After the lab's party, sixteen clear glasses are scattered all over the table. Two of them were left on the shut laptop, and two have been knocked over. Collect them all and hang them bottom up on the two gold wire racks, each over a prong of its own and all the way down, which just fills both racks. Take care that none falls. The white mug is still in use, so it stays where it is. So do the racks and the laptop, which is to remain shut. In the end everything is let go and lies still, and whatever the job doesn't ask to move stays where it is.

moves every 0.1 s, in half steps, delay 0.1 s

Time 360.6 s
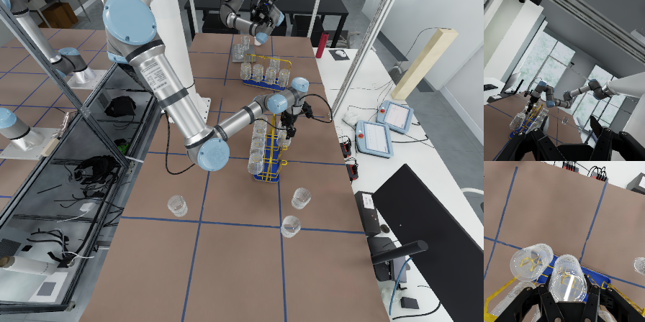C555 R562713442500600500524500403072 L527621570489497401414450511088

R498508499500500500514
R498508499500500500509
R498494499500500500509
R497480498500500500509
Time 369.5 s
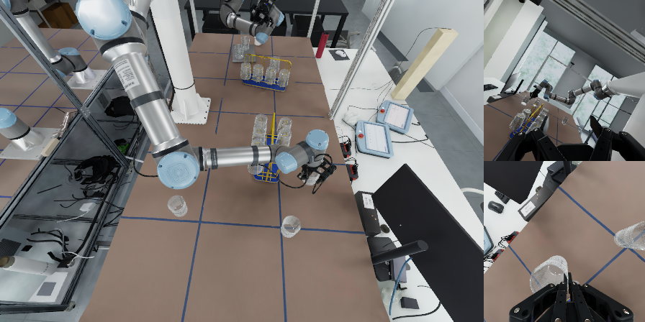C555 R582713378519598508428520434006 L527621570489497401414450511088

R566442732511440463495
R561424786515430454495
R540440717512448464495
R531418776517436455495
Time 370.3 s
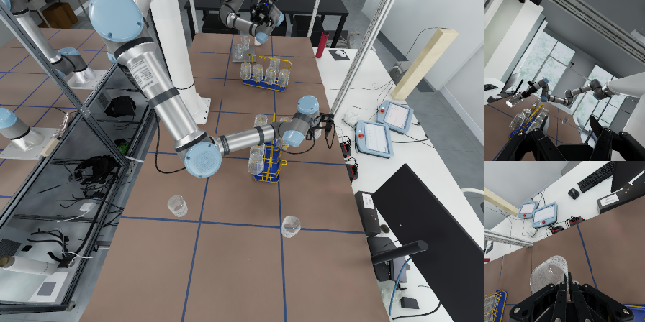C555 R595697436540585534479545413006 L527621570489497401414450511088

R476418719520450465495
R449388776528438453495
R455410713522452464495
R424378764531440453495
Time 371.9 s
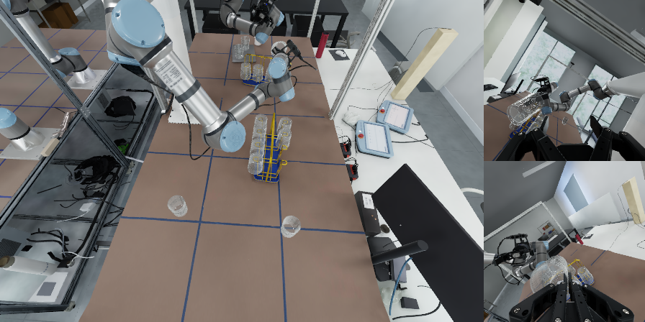C555 R556645533524526594573559465006 L527621570489497401414450511088

R354378602540462470495
R367390585538468474495
R397416562530476480495
R430444539520484487495
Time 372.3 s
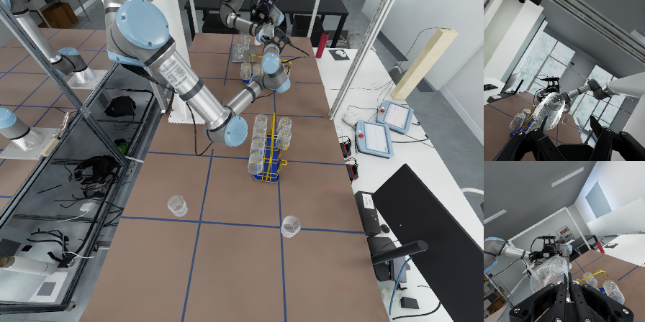C555 R541632544513510599583554484006 L527621570489497401414450511088

R459466524513490493495
R477482513508494496495
R488490509
R494494505
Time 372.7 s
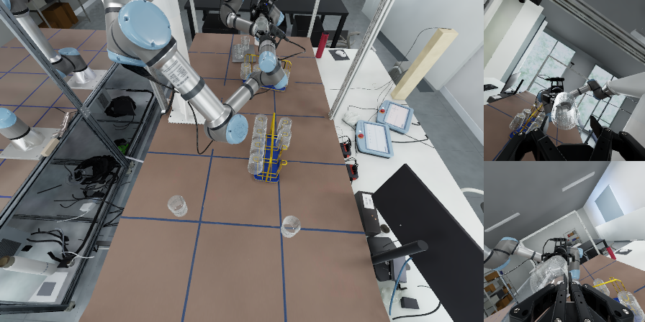C555 R533626548506501600586550494006 L527621570489497401414450511088

R496498505
R498498503
hold
hold
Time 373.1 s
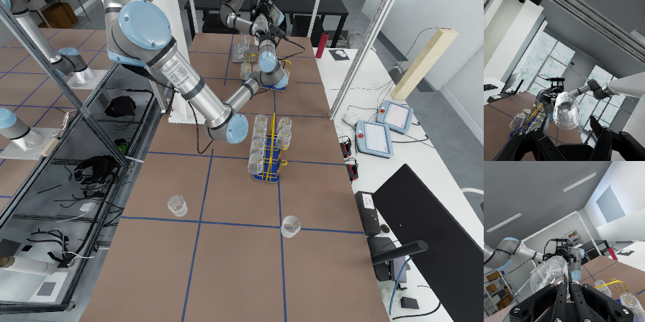C555 R532625549506500600587550495006 L527621570489497401414450511088

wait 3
R501500511 L500500490
R501500521 L497500480
R501500528 L498500473
R500500533 L494500468
R501500531 L494498468
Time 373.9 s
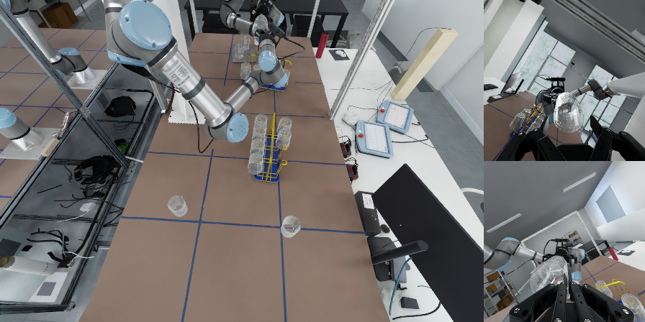C555 R532625551506500600587550495006 L527621569490497401414450510088

R500500523 L495498476
R500500513 L497498485
R500500507 L497498490500502500493
L496498495500502500493
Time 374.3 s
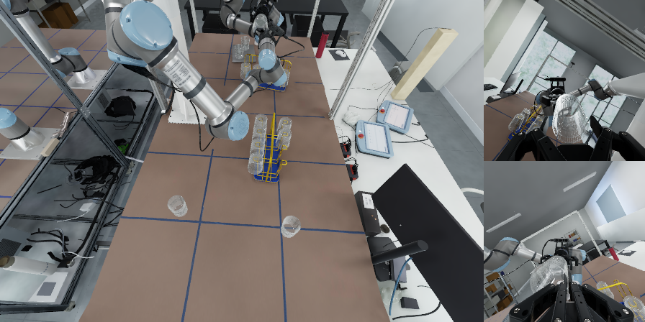C555 R532625554506500600587550495006 L527621566490497401414450510088

L498498496500502500460
L500500497500500500460
R500500500500500500540 L500500497500500500460
R501500498499500502540 L501500498500500500460
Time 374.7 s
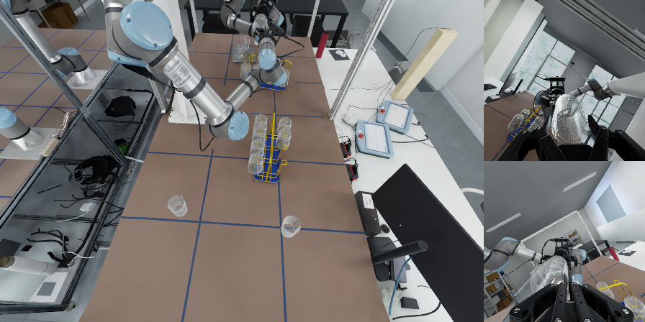C555 R532625554506500600587550495006 L526621566489497401414450511081

R500492490499500502540 L501492508500500500470
R499482482499500502540 L502486517500500500470
R498474473500500500540 L502478527500500500470
R498470466498500499540 L504470534
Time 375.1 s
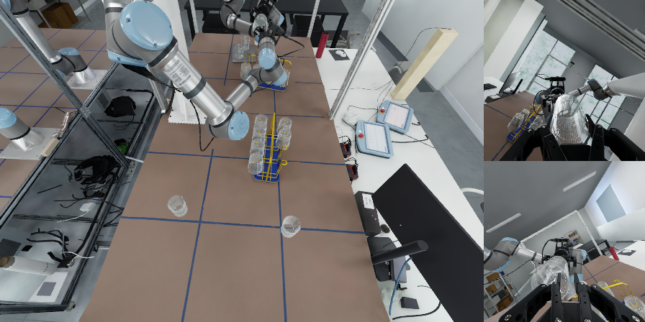C555 R532624554506500600586550495039 L527621566489497401414450511071

R498470460498500499540 L505468536
R498472466498500499540 L504472534
R498480473500500500533 L502480527
R499488482500500500519 L501486518
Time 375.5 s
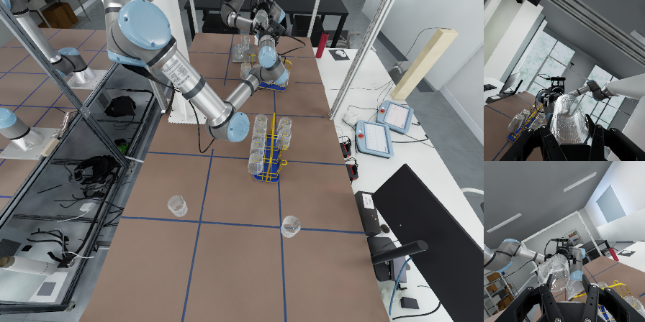C555 R532621551505500600587550495069 L527618569489497401414450511071

R500494487500500500505 L500492513
R502498491 L500496507
R502500494 L501498506
R502500494 L499498504
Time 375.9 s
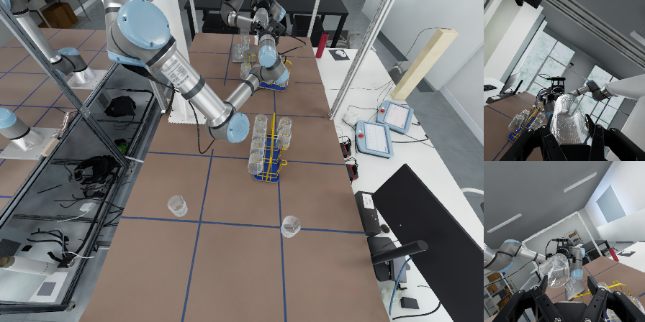C555 R532620549505500600587550495088 L527616571489497401414450511071

R501500496
hold
hold
hold
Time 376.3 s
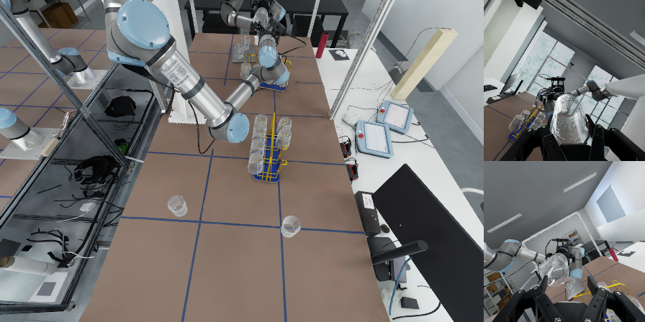C555 R532620548505500600587550495088 L527616572489497401414450511071

L501502498
L506504499503496502490
L510506500507492508490
L516512502511486511490
L519516505517480518490
L526522509520476523490
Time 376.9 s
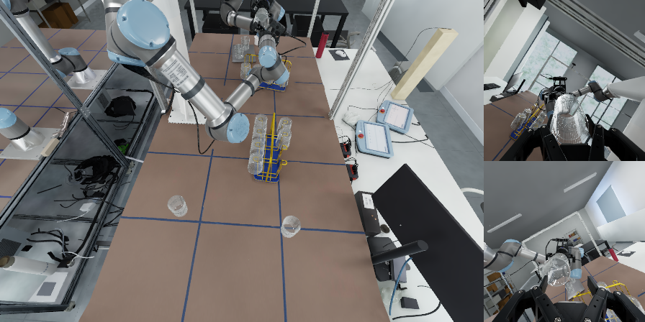C555 R532619548505500600587550495088 L528617572492499400415448507071

L529528515525470527490
L531536522528466532490
L532542530532462537490
L532550540537458541490
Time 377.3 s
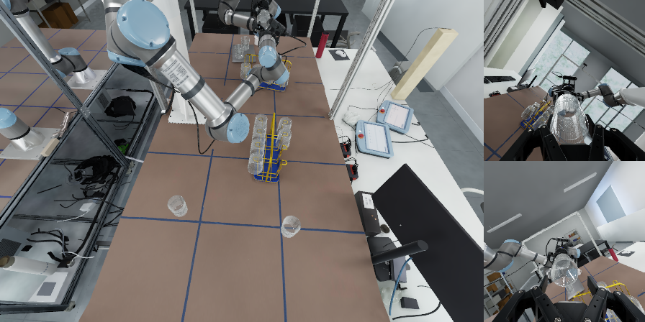C555 R532620548505500600587550495088 L531619573501507400420441495071

L531556549539454545490
L527562561539452548490
L521566571541448549490
L514570581539448550490
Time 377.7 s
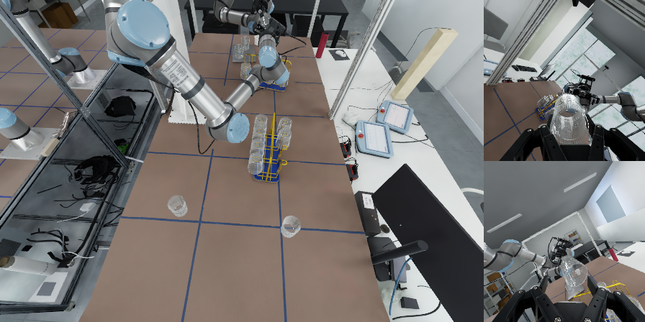C555 R532620548506500600587550495088 L535625577516524404434431472071

L505572592541446552490
L496574600538446552490
L486574607538446552490
L475572612537448551490
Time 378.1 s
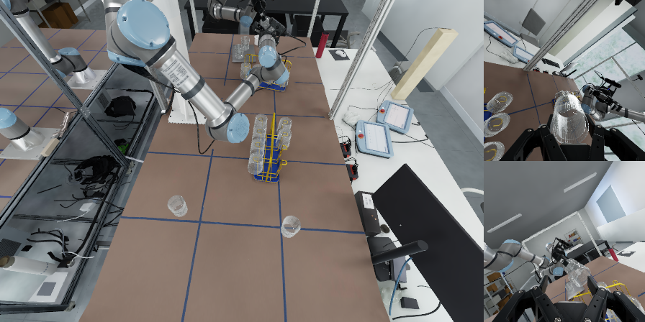C555 R532619548505500600587550495088 L537633587529544415458426447071

L466568613535448550490
L456562613533450548490
L450556611530454546490
L447550605528456542490
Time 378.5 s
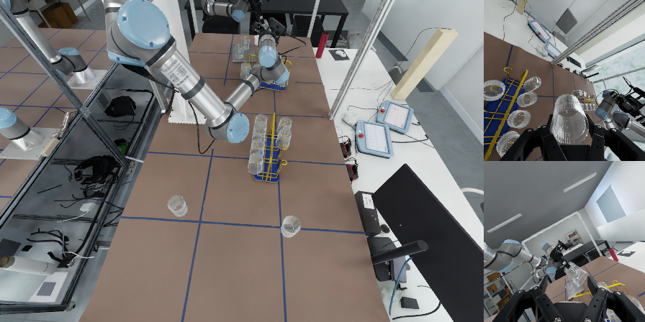C555 R532619548505500600587550495088 L533643602536565432491431429071

L446544597525460539490
L447538585522466534490
L451530573518470529490
L458524558515476524490
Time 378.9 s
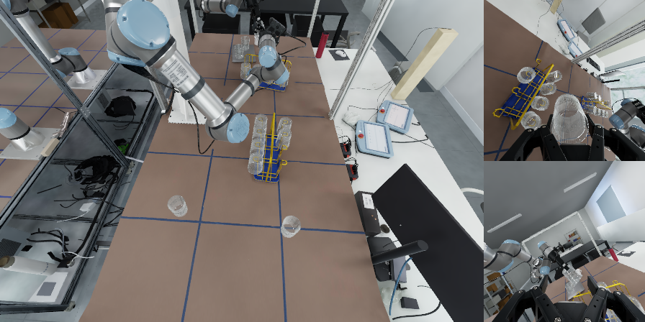C555 R532620548505500600587550495088 L527648614534577446514439422071

L467516543511482516490
L479510527507490510490
L488506516504494505490
L494502508
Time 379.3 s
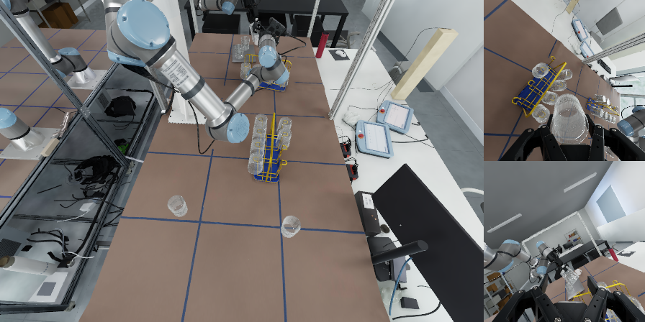C555 R532620548505500600587550495088 L523651620532582453525445421071

L498502503
hold
L500506503500498503490
L506524512506490509490
L512550524511480519490
